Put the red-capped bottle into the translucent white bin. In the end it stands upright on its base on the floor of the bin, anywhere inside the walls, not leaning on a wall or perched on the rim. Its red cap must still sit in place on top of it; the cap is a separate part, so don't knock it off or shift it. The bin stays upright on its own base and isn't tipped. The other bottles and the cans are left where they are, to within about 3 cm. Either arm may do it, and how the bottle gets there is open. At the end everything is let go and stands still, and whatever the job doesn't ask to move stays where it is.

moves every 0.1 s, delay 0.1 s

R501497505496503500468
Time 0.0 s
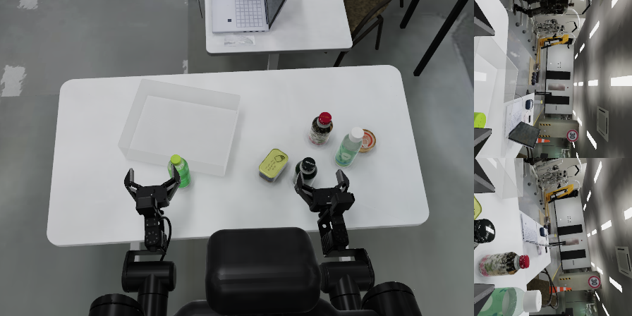C564 R557772373489502599599513510107e568752233 L441768374491493599600499509107e449755235

R502494510493505501469
R503485520489509501476e510503516
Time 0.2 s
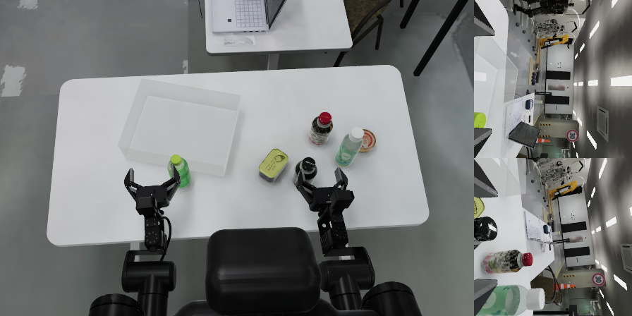C564 R558773374492507599599513507090e568752234 L441768374491493599600499509107e449755235

R506484528484512502494e512506530
R504480535484511501500
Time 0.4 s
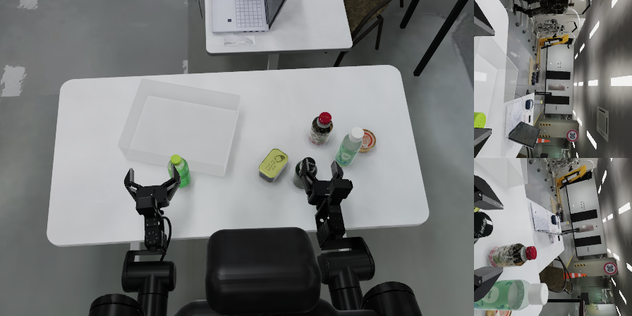C564 R559773378501519598599515496076e569753237 L441768374491493599600499509107e449755235

R505482539484513501500
R505485542484514502500e487502569
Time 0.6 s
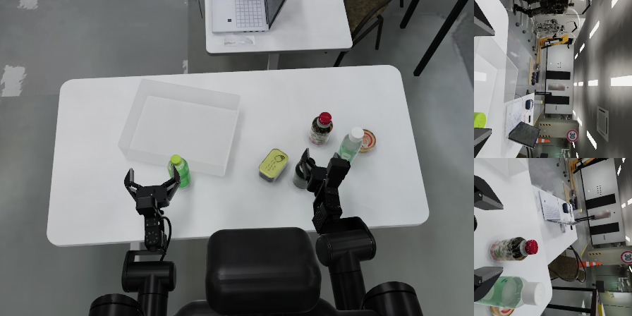C564 R561771384510533594598512485076e568755247 L441768374491493599600499509107e449755235

R505487543485514502500e493495575
R508493542484513501500
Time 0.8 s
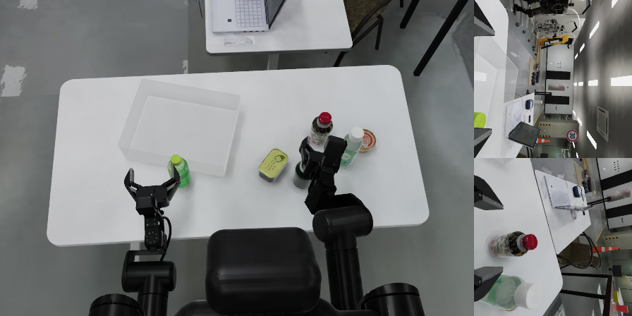C564 R562771391520545587596511473076e564755260 L441768374491493599600499509107e449755235

R506497541483513502500
R505499536486511502500
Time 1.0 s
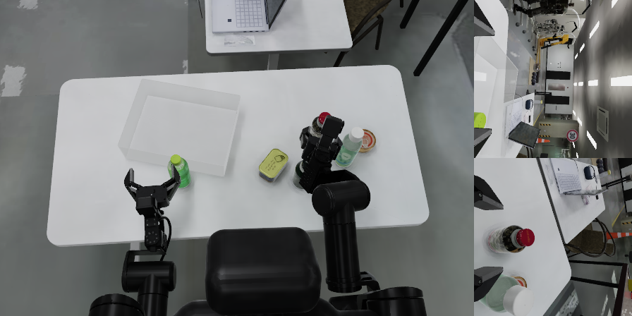C564 R563772398528556578592507462076e563752274 L441768374491493599600499509107e449755235

R504500530488509501500
R503503519491507501500
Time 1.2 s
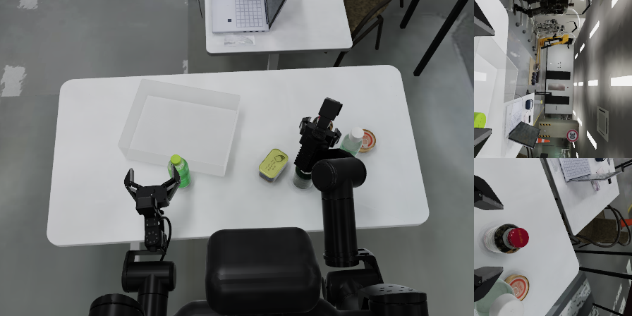C564 R564773404533564569589503454076e562748286 L441768374491493599600499509107e449755235

R501501514495505500500
R500500507498502500500e506493511
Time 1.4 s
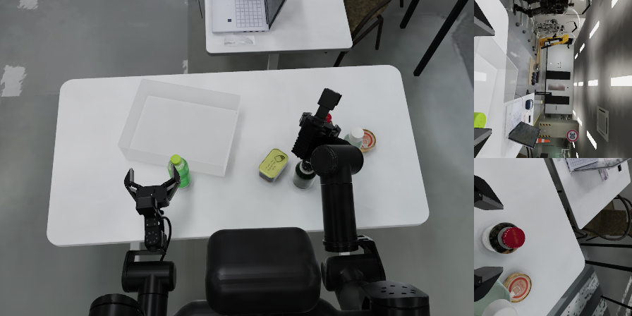C564 R565773408536568563587501450076e562744293 L441768374491493599600499509107e449755235

R498499503e506497504
R503499500
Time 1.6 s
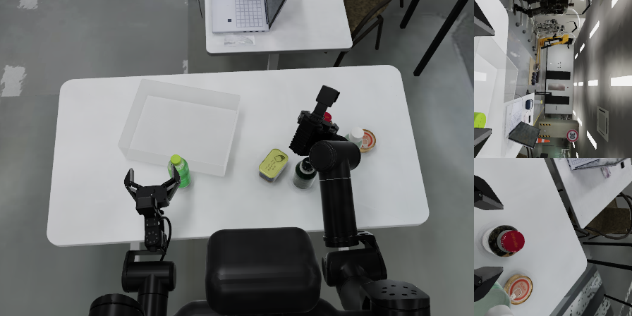C564 R564773409536569562586501449076e562743294 L441768374491493599600499509107e449755235

hold
hold
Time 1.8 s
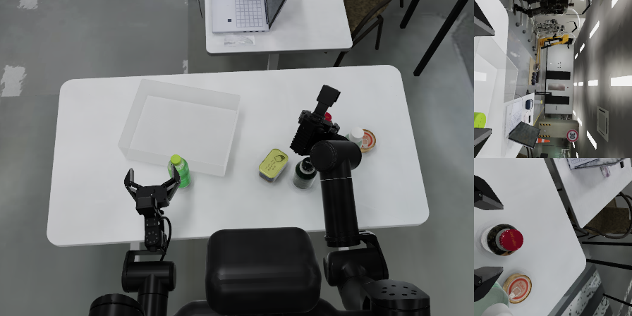C564 R564773409536569562586500449076e563743295 L441768374491493599600499509107e449755235

hold
R505507505
R509515510
R513518514
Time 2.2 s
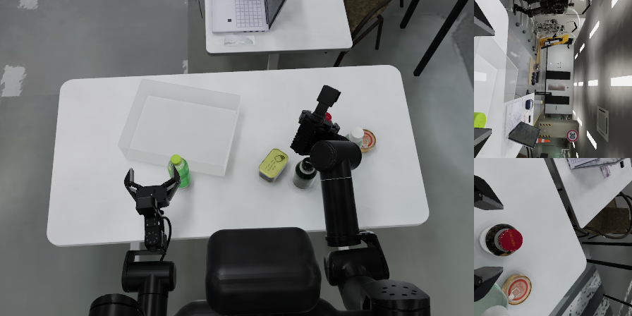C564 R565775410536569562586501449076e564743295 L441768374491493599600499509107e449755235

R513518516e519488514
R511515515e520488514
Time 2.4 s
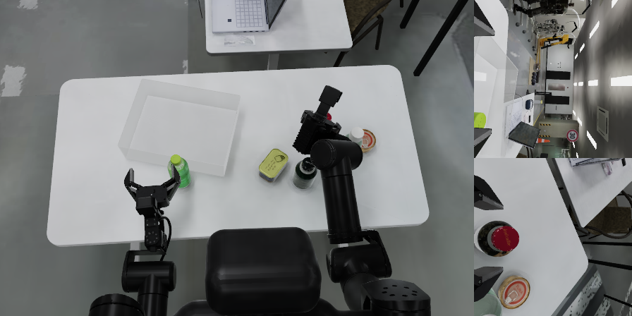C564 R567780413536570563586501450076e566741297 L441768374491493599600499509107e449755235

R514512512
R508507510
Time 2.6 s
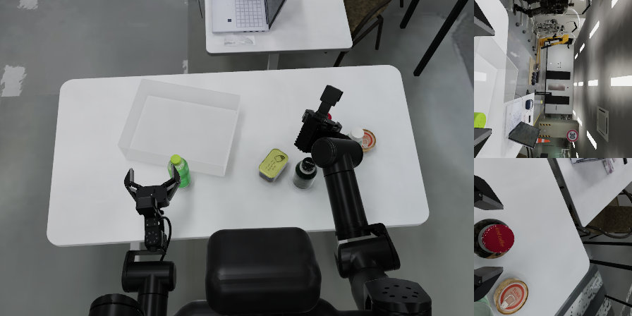C564 R569783416536569562586500449076e569739299 L441768374491493599600499509107e449755235

R504504507
R502501504500500500460e508494505
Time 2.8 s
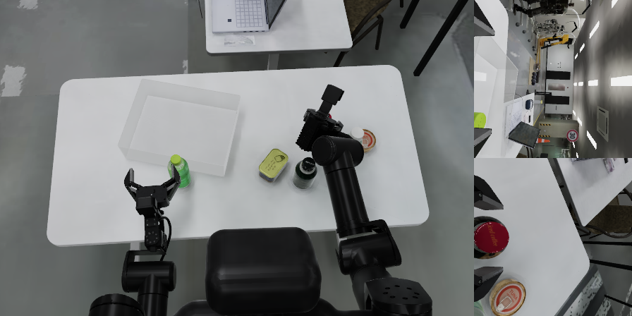C564 R571784417536569562586500449076e570738301 L441768374491493599600499509107e449755235

R501500502500500500460e508496503
R504499501500500498460
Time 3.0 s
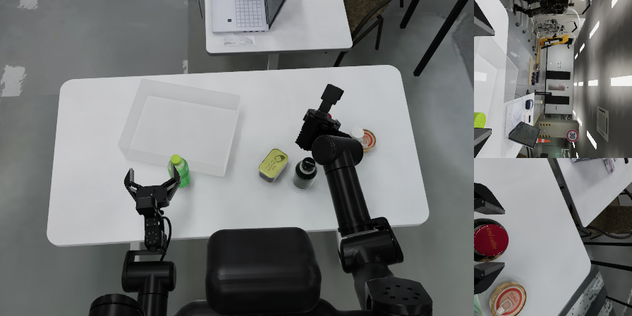C564 R570785418536570562586501449055e571737302 L441768374491493599600499509107e449755235

R502499500500500500479
R500501499499500500482
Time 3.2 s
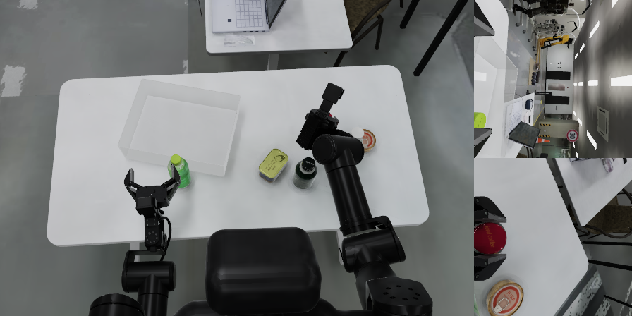C564 R571784418536569562586500449043e571737302 L441768374491493599600499509107e449755235

R501502499499500500482
R500501500500500500482
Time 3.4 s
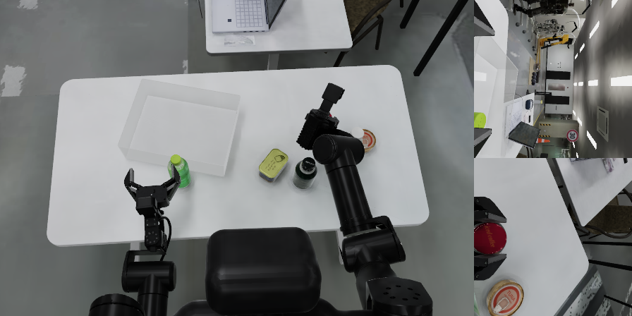C564 R571784418536569562586500449043e572737302 L441768374491493599600499509107e449755235

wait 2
R500493500
R499484500
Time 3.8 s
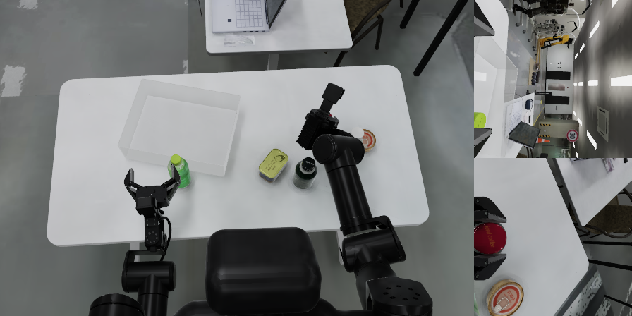C564 R571784418536569562586500449043e572737302 L441768374491493599600499509107e449755235

R495467500
R490454501
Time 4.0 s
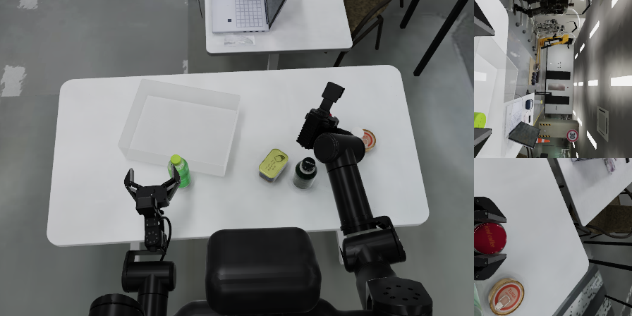C564 R570781417537570561586499449043e572737302 L441768374491493599600499509107e449755235

R474447502e500491510
R459448501e494490513
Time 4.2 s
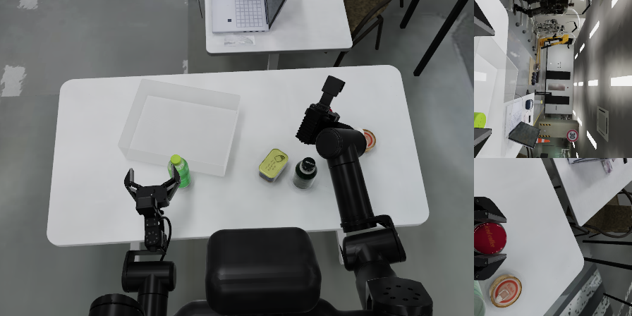C564 R568773416537571561586499449043e571736303 L441768374491493599600499509107e449755235

R450457500
R445466499
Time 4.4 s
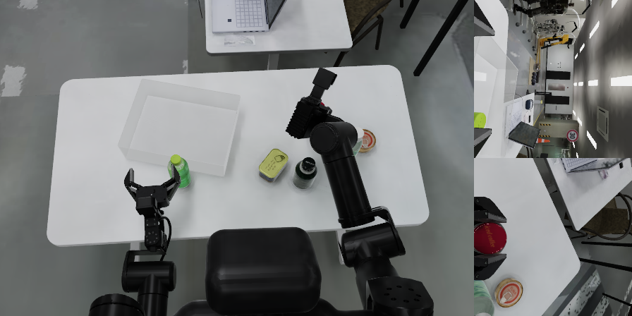C564 R560764415538570561586499449043e570734305 L441768374491493599600499509107e449755235

R451479499
R464486500
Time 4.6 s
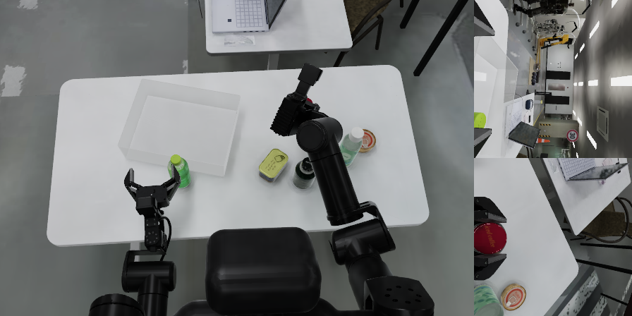C564 R549759414537570561586499449042e564734306 L441768374491493599600499509107e449755235

R484492500e500495505
R494495501e506495504
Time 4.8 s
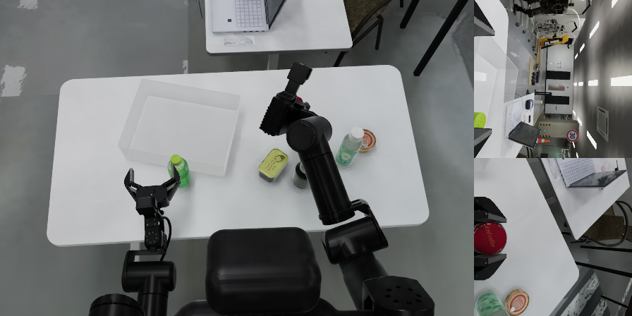C564 R543757414536570562586500449042e562733307 L441768374491493599600499509107e449755235

R504495502
R503496502
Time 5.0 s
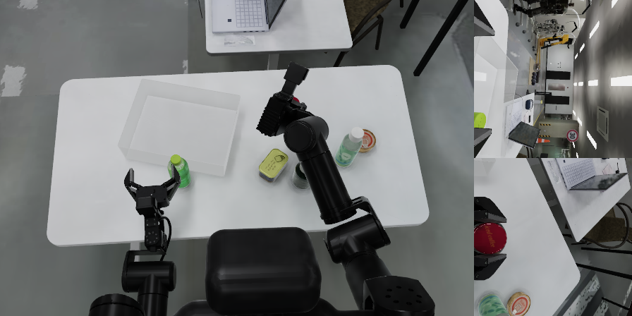C564 R542757414536570562586500450042e563732307 L441768374491493599600499509107e449755235

R501496502
R500496502
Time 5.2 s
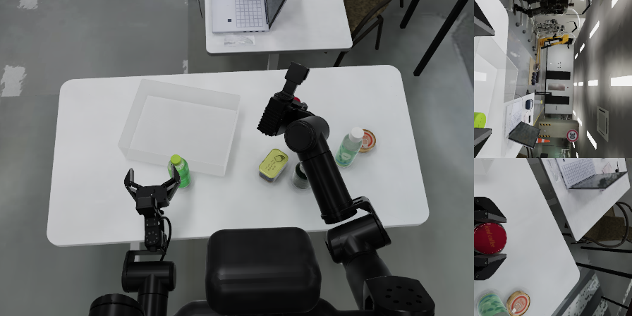C564 R543757414536570562586500449042e563732307 L441768374491493599600499509107e449755235

R500496502
R500496502
R500496502
R500496502
R500497501
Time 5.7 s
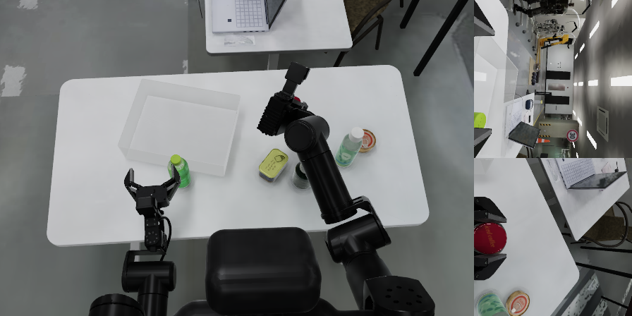C564 R543757414536570562586500449042e563732308 L441768374491493599600499509107e449755235

R500498501
hold
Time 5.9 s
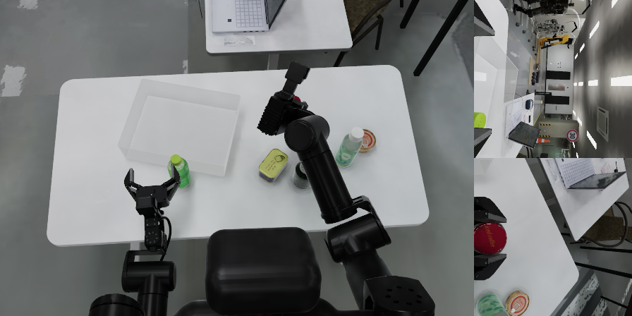C564 R543756414537569562586500449042e563732308 L441768374491493599600499509107e449755235

R491497503500495500490
R481495505500491500490
R466492507500484500490
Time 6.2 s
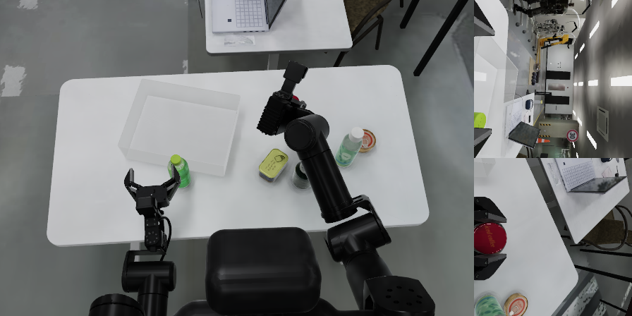C564 R540756415534570563588500453042e563732308 L441768374491493599600499509107e449755235

R456490508500479500490e507484513
R452489507501478500490e509482515
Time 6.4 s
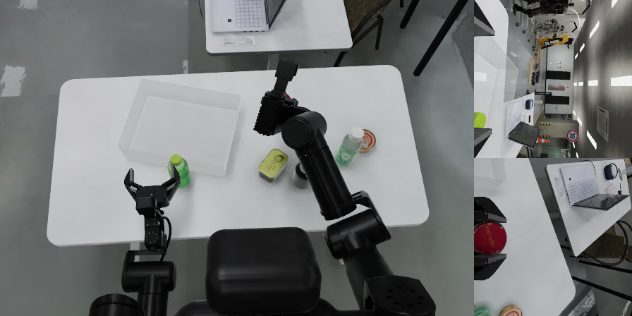C564 R532755415524570567594500466042e563730310 L441768374491493599600499509107e449755235

R457489506501478498490
R454492502501478499490
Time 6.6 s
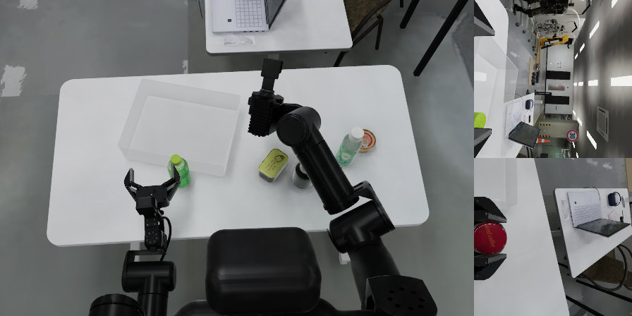C564 R521753416513570570598500482042e564726313 L441768374491493599600499509107e449755235

R451493500501478500490
R450496497500477500490e501480513
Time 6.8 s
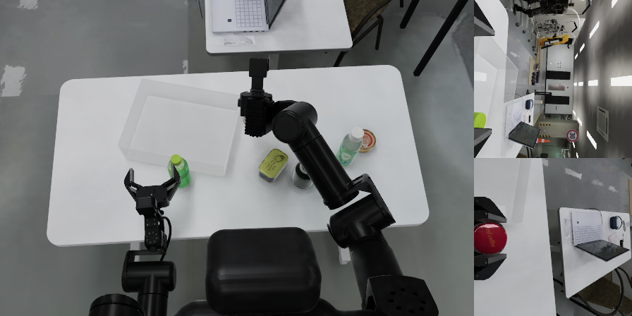C564 R512752416501570572600500498042e564723315 L441768374491493599600499509107e449755235

R451497495500477500490e501478514
R456501494501478499490
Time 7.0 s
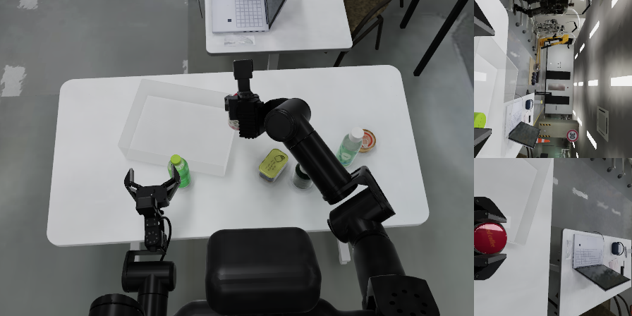C564 R500753414488570570599501516042e563720317 L441768374491493599600499509107e449755235

R457505492501478499490
R458514488501478499490
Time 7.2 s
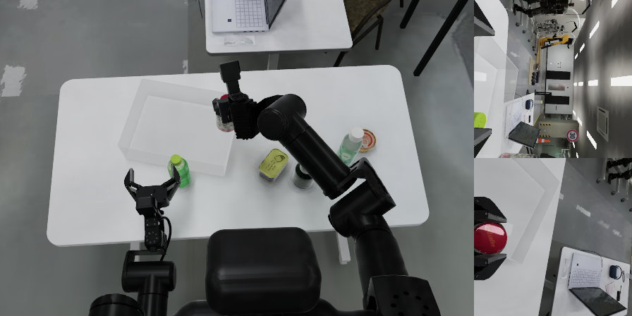C564 R491754413477570568595501532042e563716319 L441768374491493599600499509107e449755235

R460518487501478499490
R471527487500481499490e499492504
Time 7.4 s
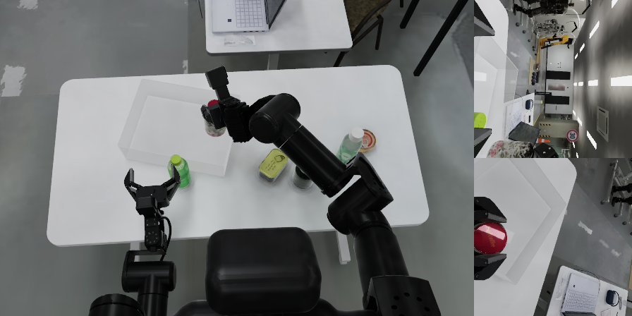C564 R482757410466569563588500547042e561714320 L441768374491493599600499509107e449755235

R480531489500483499490
R493534494500491499490
